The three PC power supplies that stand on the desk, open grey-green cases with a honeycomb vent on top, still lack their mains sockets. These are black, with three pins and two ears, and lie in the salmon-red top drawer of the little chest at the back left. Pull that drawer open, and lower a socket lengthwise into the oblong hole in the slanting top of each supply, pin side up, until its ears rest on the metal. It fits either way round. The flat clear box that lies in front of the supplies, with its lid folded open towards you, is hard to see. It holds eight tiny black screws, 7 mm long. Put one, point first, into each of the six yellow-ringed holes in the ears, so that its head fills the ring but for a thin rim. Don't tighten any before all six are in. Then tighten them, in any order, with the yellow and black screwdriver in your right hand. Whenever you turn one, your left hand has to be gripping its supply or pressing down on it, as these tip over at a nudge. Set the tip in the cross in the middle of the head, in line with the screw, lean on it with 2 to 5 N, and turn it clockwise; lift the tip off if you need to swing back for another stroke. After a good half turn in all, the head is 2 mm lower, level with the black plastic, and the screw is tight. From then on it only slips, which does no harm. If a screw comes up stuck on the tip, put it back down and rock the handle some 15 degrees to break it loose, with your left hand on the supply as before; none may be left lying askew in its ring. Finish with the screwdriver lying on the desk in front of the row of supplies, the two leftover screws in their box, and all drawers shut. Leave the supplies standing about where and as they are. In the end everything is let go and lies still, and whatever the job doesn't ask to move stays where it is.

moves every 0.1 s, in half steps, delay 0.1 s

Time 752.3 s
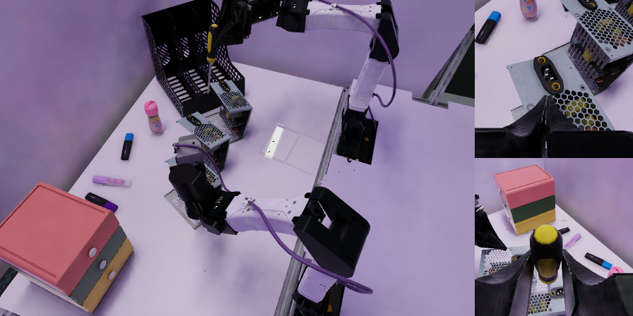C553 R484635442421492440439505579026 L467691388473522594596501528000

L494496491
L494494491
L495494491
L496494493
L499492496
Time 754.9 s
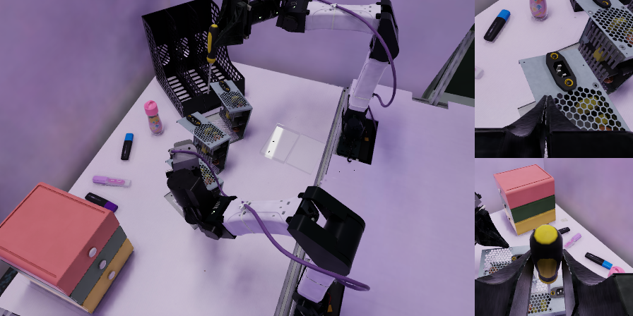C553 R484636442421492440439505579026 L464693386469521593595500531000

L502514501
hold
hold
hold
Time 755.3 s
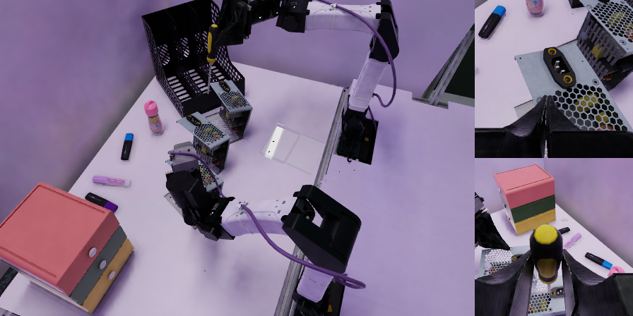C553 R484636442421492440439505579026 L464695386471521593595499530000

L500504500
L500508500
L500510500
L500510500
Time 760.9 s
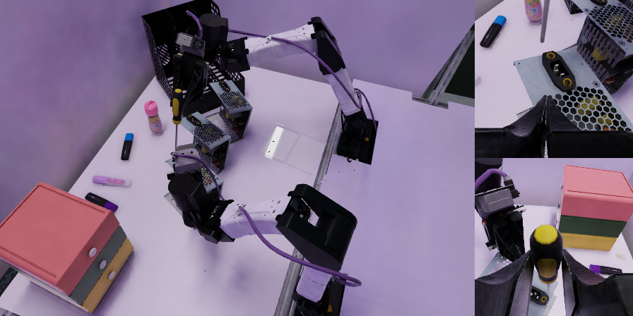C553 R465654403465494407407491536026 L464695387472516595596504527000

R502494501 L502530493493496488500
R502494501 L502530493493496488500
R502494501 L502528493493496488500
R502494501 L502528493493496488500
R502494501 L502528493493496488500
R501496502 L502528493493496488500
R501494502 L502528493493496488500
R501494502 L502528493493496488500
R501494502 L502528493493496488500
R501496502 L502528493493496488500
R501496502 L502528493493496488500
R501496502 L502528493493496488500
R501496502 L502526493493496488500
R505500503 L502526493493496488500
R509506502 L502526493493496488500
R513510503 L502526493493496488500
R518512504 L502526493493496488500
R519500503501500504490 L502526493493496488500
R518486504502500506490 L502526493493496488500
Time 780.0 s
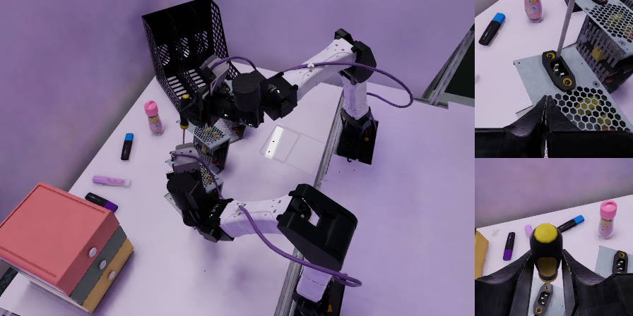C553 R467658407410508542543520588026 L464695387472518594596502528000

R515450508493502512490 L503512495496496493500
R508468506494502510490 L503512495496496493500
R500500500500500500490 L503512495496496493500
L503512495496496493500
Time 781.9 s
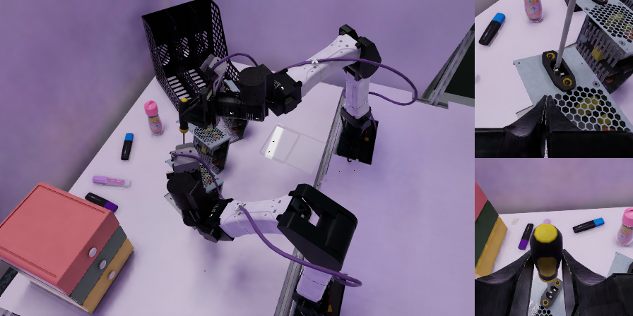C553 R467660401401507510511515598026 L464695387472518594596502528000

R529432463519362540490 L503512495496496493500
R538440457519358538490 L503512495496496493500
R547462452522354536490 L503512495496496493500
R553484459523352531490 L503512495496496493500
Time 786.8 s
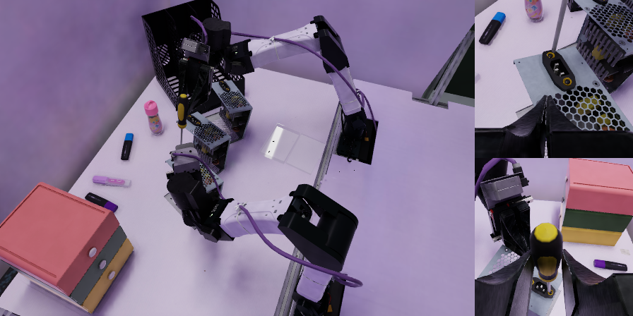C553 R467658404465496406407491535026 L464695387472518594596502528000

R498496501 L503510495496498493500
R500496500 L503510495496498493500
R500496500 L503510495496498493500
L503510495496498493500
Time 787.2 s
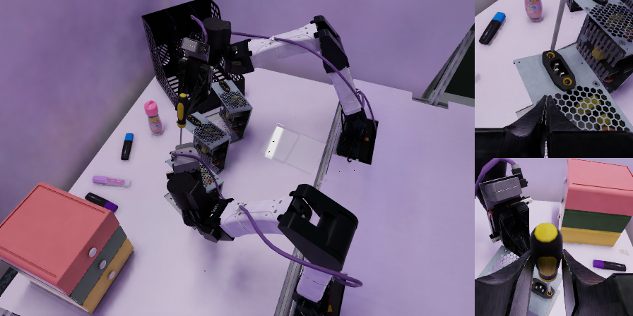C553 R467658404465495407407490536026 L464695387472518594596502528000

L503510495496498493500
L503510495496498493500
R499500504 L503510495496498493500
R498500507 L503508495496498493500
R498500507 L503508495496498493500
R498502507 L503508495496498493500
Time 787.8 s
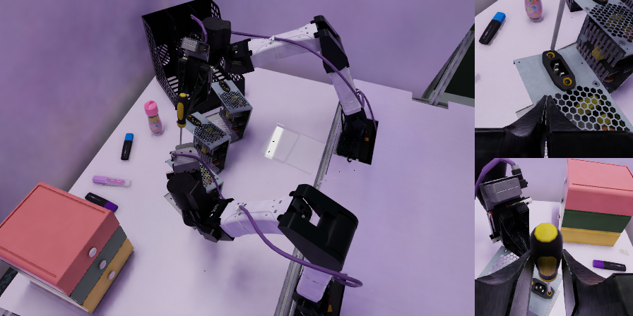C553 R467657404465495407407490536026 L464695387472518594596502528000

R498504507 L503508495496498493500
R498506507 L501508496496498493500
R497506505 L501508496496498493500
R497506505 L501508496496498493500
R499506504 L501508496497498495500
R499506502 L501508496497498495500
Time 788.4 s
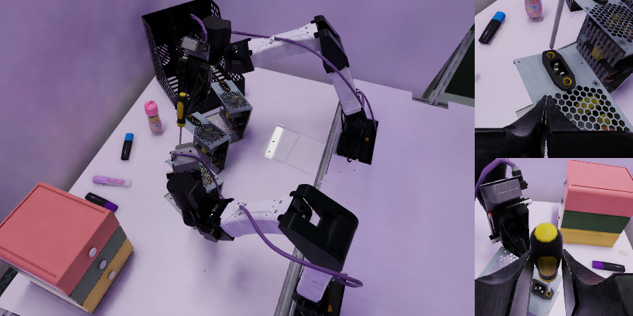C553 R467657404465495407407490536026 L464695387472518594596502528000

R499506502 L501508496497498495500
R499506502 L501508496497498495500
R499506502 L501508496497498495500
L501508496497498495500
L501508496497498495500
R504498499 L501508496497498495500
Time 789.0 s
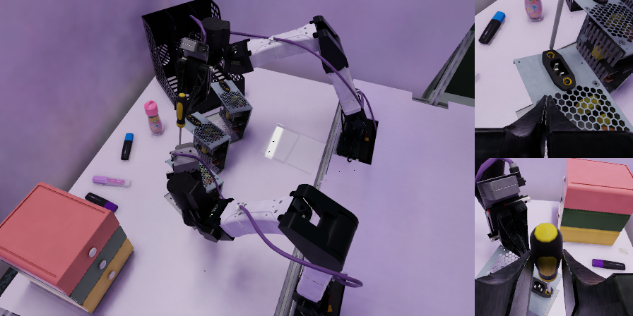C553 R467658404465496407407491536026 L464695387472518594596502528000

R504496499 L501508496497498495500
R501496498 L501508496497498495500
R502496499 L501506496497498495500
L501508496497498495500
L501508496497498495500
R503496495 L501506496497498495500
R504496493499498502490 L501506496497498495500
R504496493 L501506496497498495500
R503496495 L501506496497498495500
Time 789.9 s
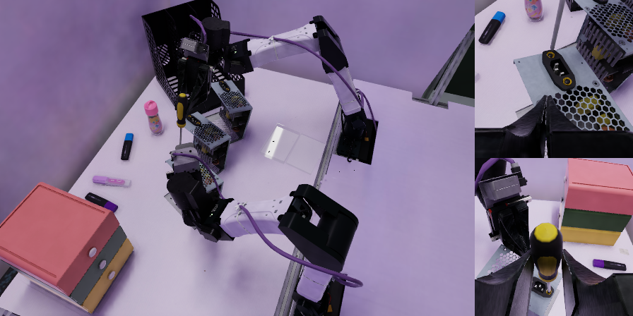C553 R467658404465495406407491535026 L464695387472518594596502528000

L501506496497498495500
L501506496497498495500
L501506496497498495500
L501506496497498495500
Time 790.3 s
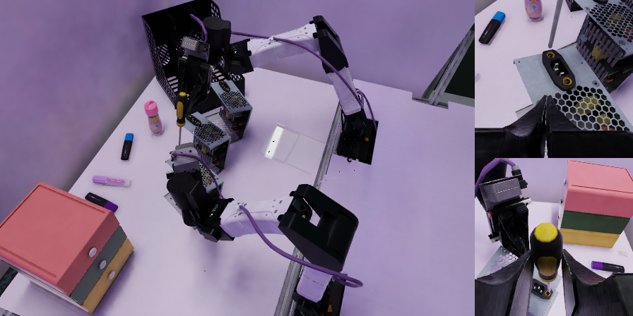C553 R467657404465495406407489535026 L464695387472518594596502528000

R501504498 L501506496497498495500
R501504498 L501506496497498495500
R501506498 L501506496497498495500
R501506498 L501506496497498495500
R501506498 L501504496497498495500
R501504498 L501506496497498495500
R501506498 L501504496497498495500
R501504498 L501504496497498495500
R501504498 L501504496497498495500
R501504498 L501504498497498495500
L501504496497498495500
L501504496497498495500
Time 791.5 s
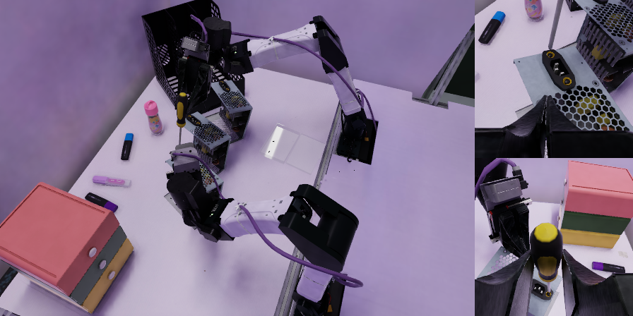C553 R467657404466495406407490535026 L464695387472519594596502528000

L501504496497498495500
L501504498497498495500
L501504498497498495500
R499498504 L501504498497498495500
R498498507500502500490 L501504498497498495500
R498498507 L501504496497498495500
R498498507 L501504498497498495500
R498498507 L501504498497498495500
R498498507 L501504498497498495500
R498498507 L501504496497498495500
R500498506 L501504496497498495500
R500498506 L501504498497498495500
L501504498497498495500
L501504498497498495500
L501504498
L501504498
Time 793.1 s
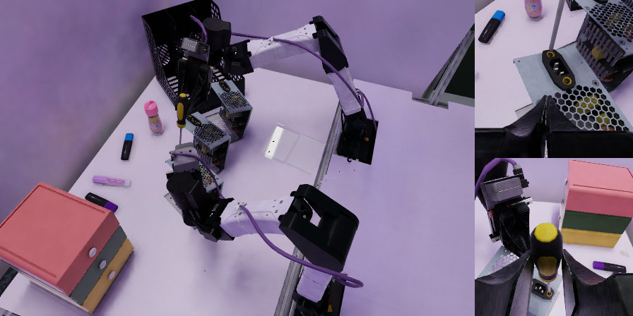C553 R467658404466495406407490535026 L464695387472519594596501528000

L501504498
L501504498
L501504498
L501504498
L501504498
L501504498
L501504498
L501504498
L501504498
L501504498
L501504498
L501504498
L501504496
L501504498
R496510499501500498490 L501504498
R491524498501500496490 L501504498
R486550495500504485490 L501504498
R483574492501508479490 L501504498
R481574491499518480490 L501504498
R480564493499526480490 L501504498
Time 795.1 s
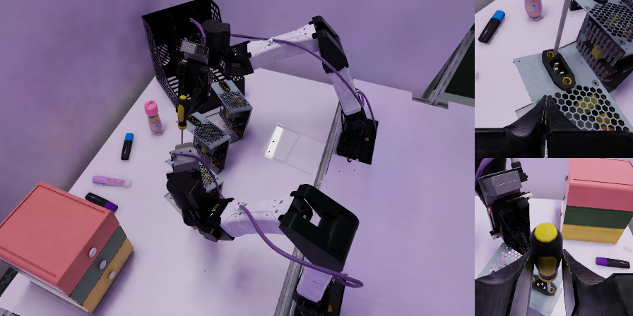C553 R467660404464495407407493537026 L464695387472519594596501528000

R478566494498538476490 L501504498
R476570496497548472490 L501504498
R477574498496552470490 L501504498
R477578500496554470490 L501504498
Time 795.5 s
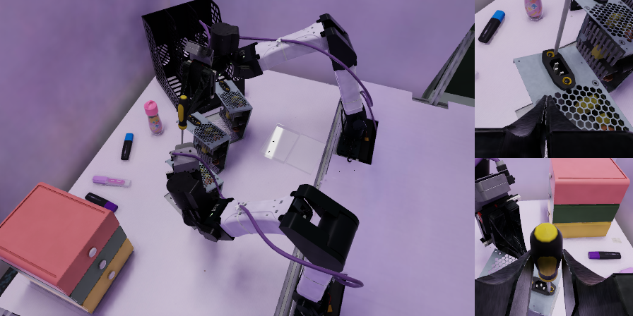C553 R467660404446494416416496554026 L464695387472519594596501528000

R479586499497554468490 L501504498
R480592501497556466490 L501504498
R482600503498556461490 L501504498
R483608505499556459490 L501504498
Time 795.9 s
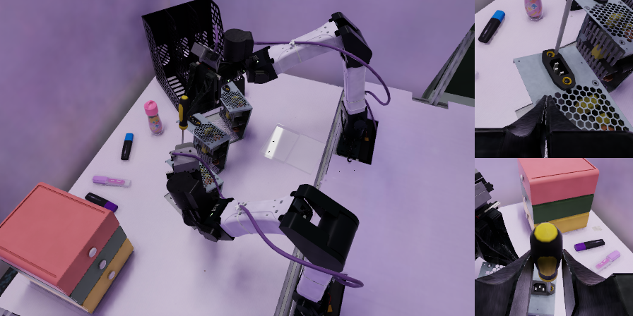C553 R467660404430494429429500570026 L464695387472519594596501528000

R485614506501556458490 L501504498
R488618507503556456490 L501504498
R489620507503556458490 L501504498
R492620508503556458490 L501504498
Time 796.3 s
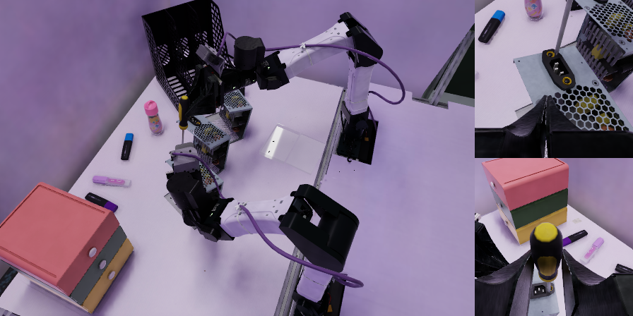C553 R467660405413495452451505587026 L464695387472519594596501528000

R492618508504556460490 L501504498
R492614508504556462490 L501504498
R492614508506556461490 L501504498
R494616508508556461490 L501504498
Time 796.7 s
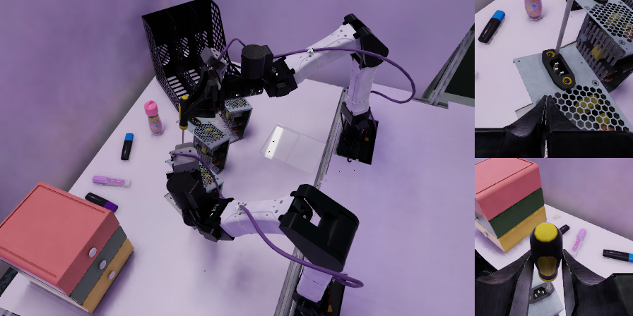C553 R467660405403496475474510596026 L464695387472519594596501528000

R493612506509556462490 L501504498
R493606506509554462490 L501504498
R490604503509554464490 L501504498
R490602503510554466490 L501504498
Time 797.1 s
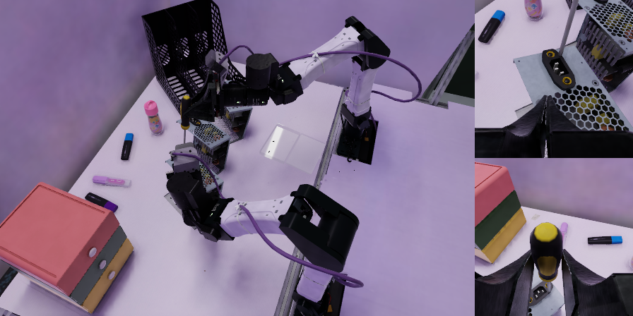C553 R467660406400500499499514599026 L464695387472519594596501528000

R492598502510554468490 L501504498
R494594502509552471490 L501504498
R494590500509552471490 L501504498
R493584496507550473490 L501504498
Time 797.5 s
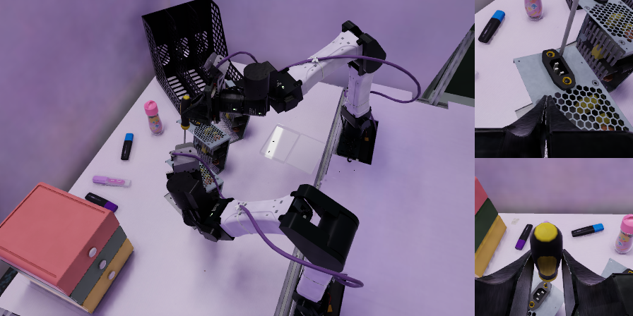C553 R467660406402503519520516597026 L464695387472519594596501528000

R492580492508542475490 L501504498
R491576488508534477490 L501504498
R493552489503522487490 L501504498
R493526489500514494490 L501504498
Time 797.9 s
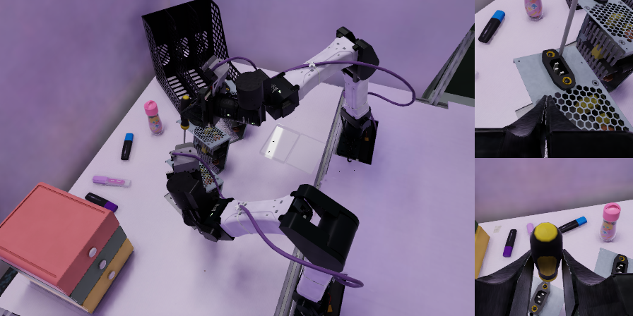C553 R467660407408507539540517590026 L464695387472519594596501528000

R499496496495508503490 L501504498
R504466499492506510490 L501504498
R511448501491504513490 L501504498
R516432504488502518490 L501504498
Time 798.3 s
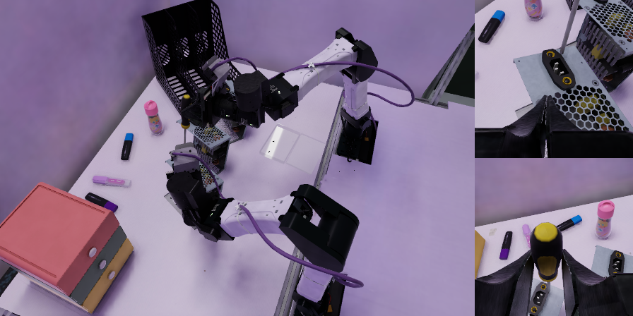C553 R468660408409508542542518589026 L464695387472519594596501528000

R515434502488502518490 L501504498
R512444499490502515490 L501504498
R505466495491502513490 L501504498
R497484490494500508490 L501504498
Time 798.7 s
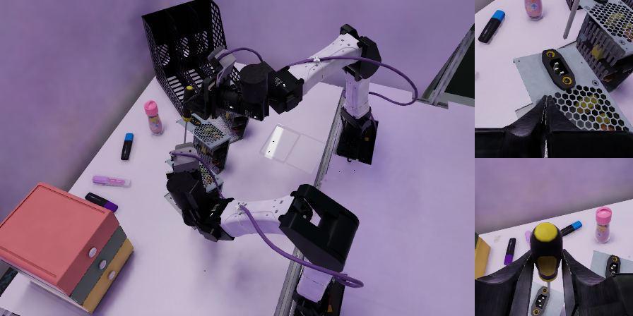C553 R470655409410505543543522588026 L464695387472519594596501528000

R500500500500500500490 L501504498
L501504498
L501504498
L501504498
L501504498
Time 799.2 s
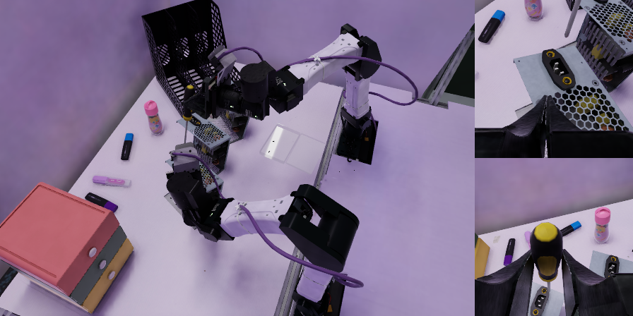C553 R470655409410505543543522588026 L464695387472519594596501528000

L501504498
L501504498
L501504498
L501504498
L501504498
L501504498
L501504498
R488482470506468507490 L501504498
R478468442512436513490 L501504498
R485464429520398521490 L501504498
R495456429523376531490 L501504498
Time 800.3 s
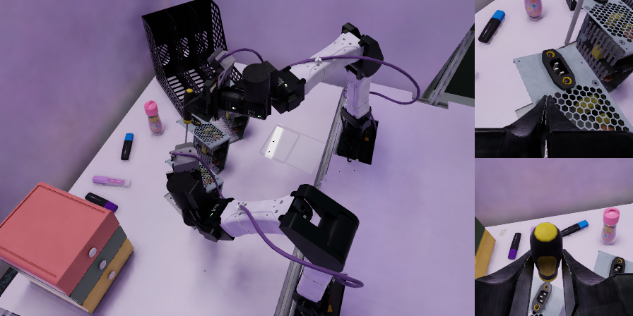C553 R469655405403504525525519595026 L464695387472519594596501528000

R511462441523364533490 L501504498
R519462441522360536490 L501504498
R528470436521356534490 L501504498
R537486436525352531490 L501504498
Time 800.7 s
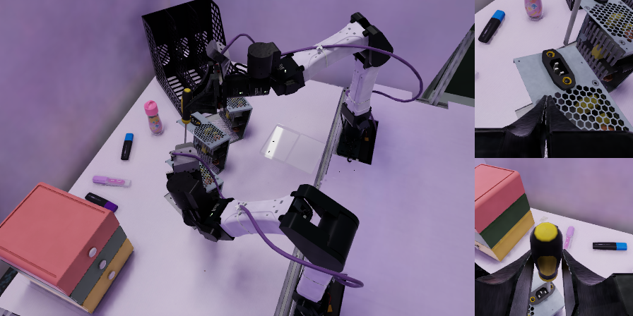C553 R469654406404496472472511595026 L464695387472519594596501528000

R543500445524350527490 L501504498
R542512458525350524490 L501504498
R519516470525358524490 L501504498
R504510482524366527490 L501504498
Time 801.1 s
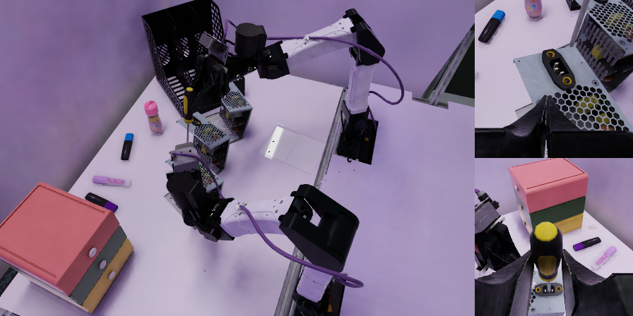C553 R470654404435493425424502565026 L464695387472519594596501528000

R494506491517410524490 L501504498
R492512494509454518490 L501504498
R506522490504480507490 L501504498
R504518484503488505490 L501504498
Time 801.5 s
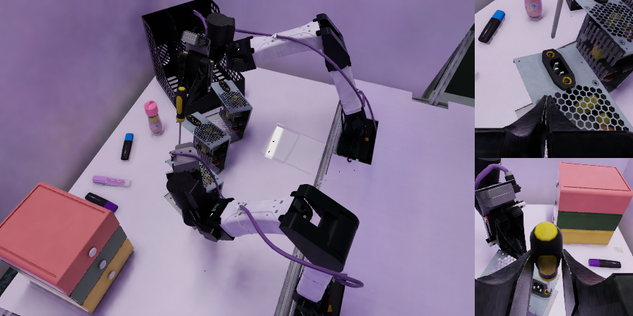C553 R467654406462493408408491539026 L464695387472519594596501528000

R498524486502492501490 L501504498
R496530486501492498490 L501504498
R494530487501494498490 L501504498
R495528489501494498490 L501504498
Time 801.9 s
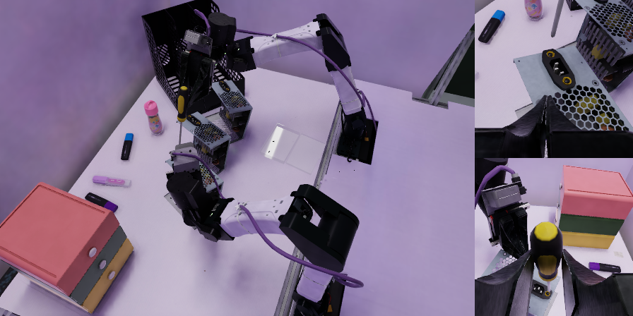C553 R468654406463492407408490538026 L464695387472519594596501528000

R493530489501494498490 L501502498
R495530489501494496490 L501504498
R493530489501494496490 L501504498
R493530489501496496490 L501504498
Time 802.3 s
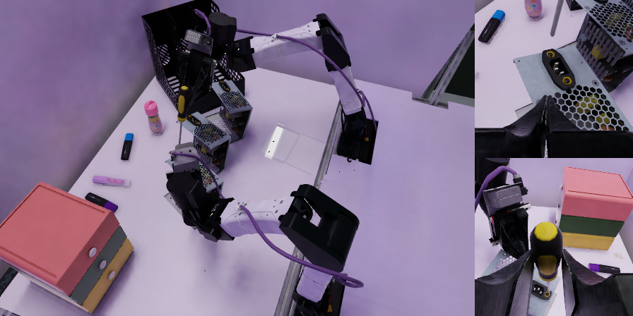C553 R468654406464492407408489537026 L464695387472519594596501528000

R492528492 L501504498
R495518495 L501504498
R498504499 L501504498
R501498502 L501504498
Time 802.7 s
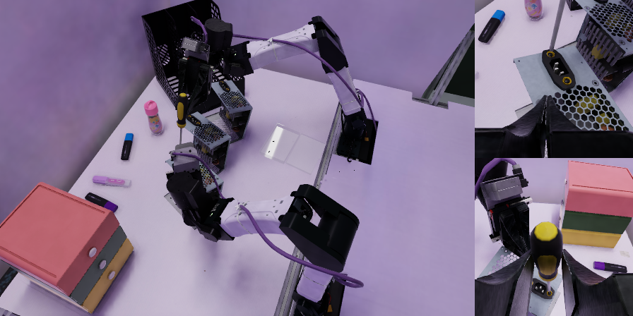C553 R467658404465493406407491535026 L464695387472519594596501528000

R501496502 L501504498
R501496502 L501504498
R501496502 L501504498
R501496502 L501504498
L501504498
L501504498
L501504498
L501504498
L501504498
L501504498
L501504498
L501504498
L501504498
L501504498
L501504498
R501496504 L501504498
R500496506 L501504498
R500496506 L501504498
R502496506 L501504498
R503496503 L501504498
R502496501 L501504498
R502496501 L501504498
R502496501 L501504498
R502496501 L501504498
R502496501 L501504498
R502496501 L501504498
R501496502 L501504498
R501496502 L501504498
R501496502 L501504498
R501496502 L501504498
R501496502 L501504498
R500496500 L501504498
R502496499 L501504498
R502496499 L501504498
L501504498
L501504498
L501504498
L501504498
L501504498
L501504498
L501504498
L501504498
R496510499499502498490 L501504498
R489526499501502496490 L501506498
R486554495500504484490 L501504498
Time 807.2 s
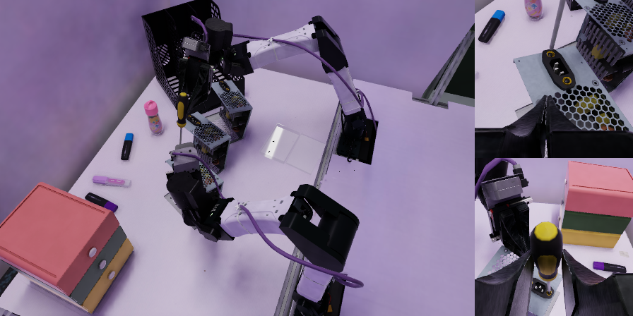C553 R467658405466493406407491535026 L464695387472519594596501528000

R483580492501508473490 L501504498
R481584491499518473490 L501506498
R478574494500528477490 L501506498
R476576494498540476490 L501506498
R474578497499550473490 L501506498
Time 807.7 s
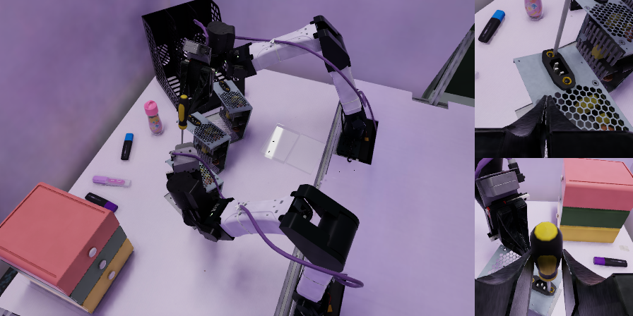C553 R467660405458493410410494543026 L464695387472519594596501528000

R474584497497554468490 L501506498
R475590499498556463490 L501506498
R477600500499558459490 L501506498
R480606501499558457490 L501506498
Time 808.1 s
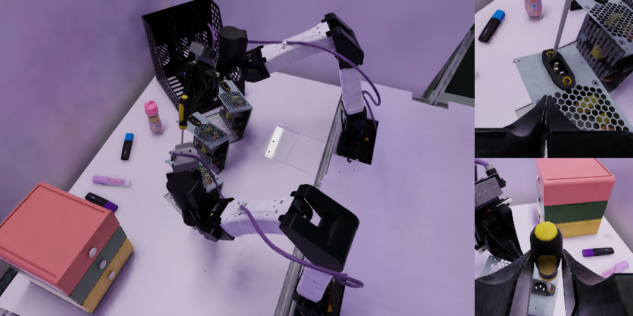C553 R467660405440492420420497560026 L464695387472519594596501528000

R482612503501560456490 L501506498
R483618505502558454490 L501506498
R485620506502558454490 L501506498
R488622507502558454490 L501506498
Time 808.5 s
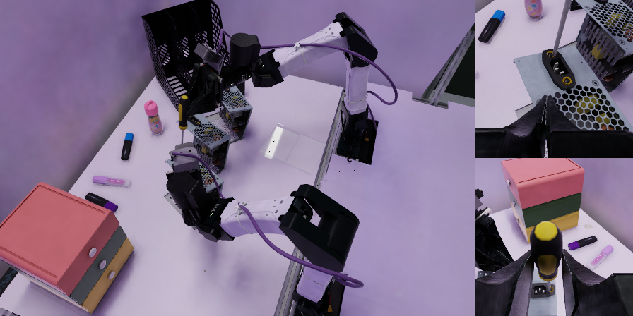C553 R467660405422492438438503578026 L464695387472519594596501528000

R490624509503558456490 L501506498
R492626508505558455490 L501506498
R492624508505558457490 L501506498
R492620508505558457490 L501506498
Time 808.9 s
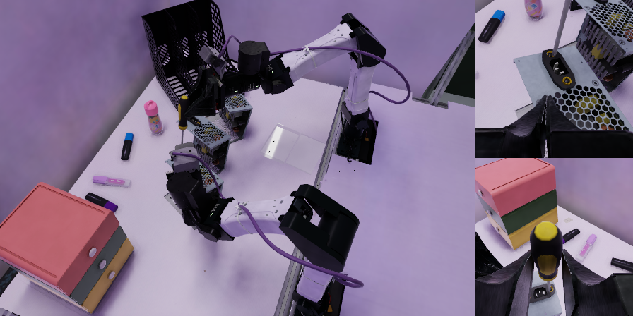C553 R467660405408494462462508592026 L464695387472519594596501528000

R492622508508558459490 L501506498
R494622510508558459490 L501506498
R494618508509556458490 L501506498
R494616508510556460490 L501506498
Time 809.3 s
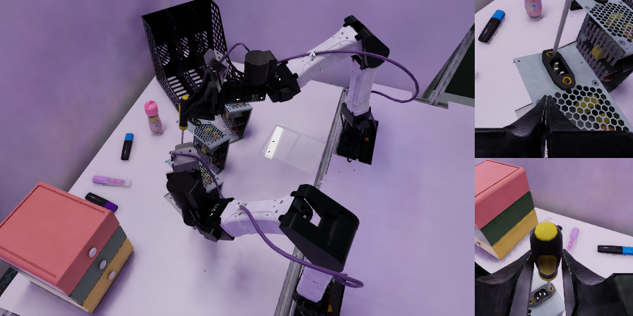C553 R467660405401496483483513598026 L464695387472519594596501528000

R491612505510556462490 L501506498
R493610504511556464490 L501506498
R493606504511556464490 L501506498
R495604503512554466490 L501506498
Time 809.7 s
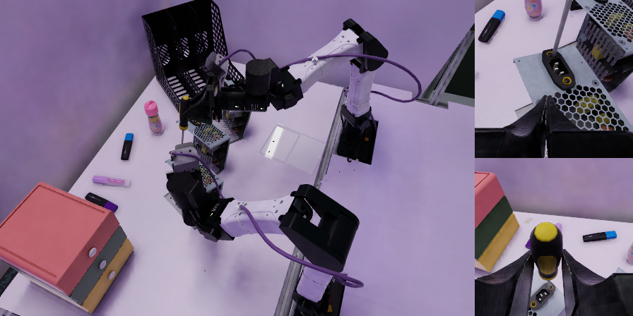C553 R467660405401500510510517598026 L464695387472519594596501528000

R494600502510554466490 L501506498
R496596501510552468490 L501506498
R495592497511546470490 L501506498
R494590493511538472490 L501506498
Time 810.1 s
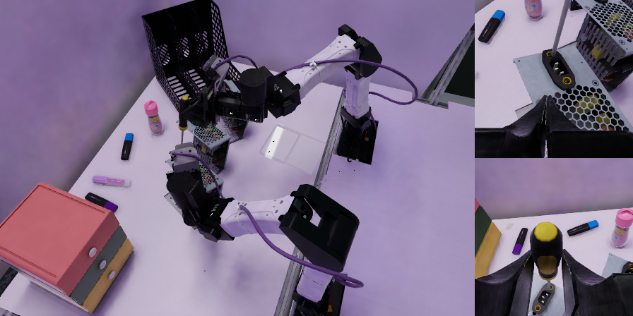C553 R467660405405505532532519593026 L464695387472519594596501528000

R495564495506526482490 L501506498
R495538495504516491490 L501504498
R501508502499510498490 L501504498
R505480505495508505490 L501504498
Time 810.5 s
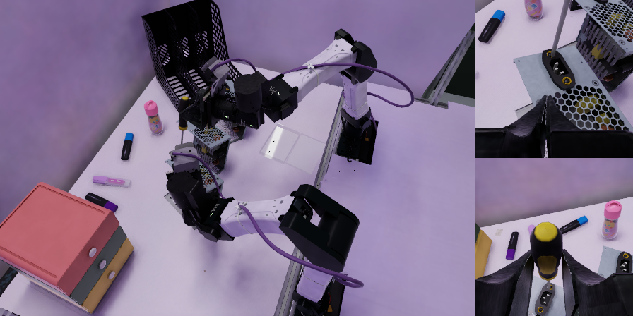C553 R467660406408507540540520589026 L464695387472519594596501528000

R513462509494508510490 L501504498
R520446513491508513490 L501504498
R520448511491506513490 L501504498
R515460508492506510490 L501504498
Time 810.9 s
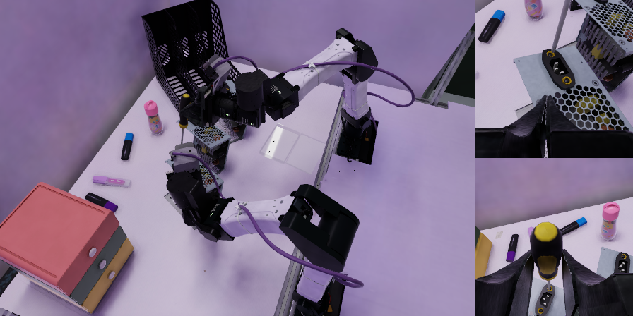C553 R468656407409505541541523588026 L464695387472519594596501528000

R507482502496504507490 L501504498
R499506496 L501504498
R500500500500500500490 L501504498
R500500500 L501504498
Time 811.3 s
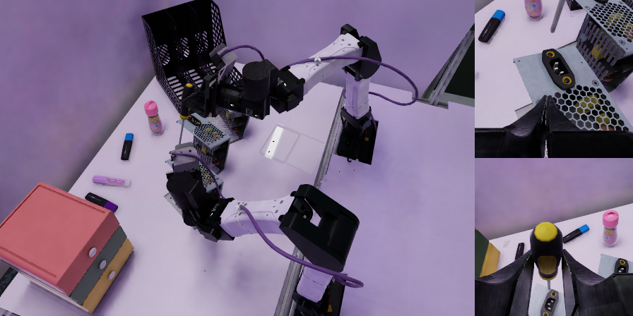C553 R469652408409502542541527587026 L464695387472519594596501528000

L501504498
L501504498
R499504498 L501504498
R499506496 L501504498
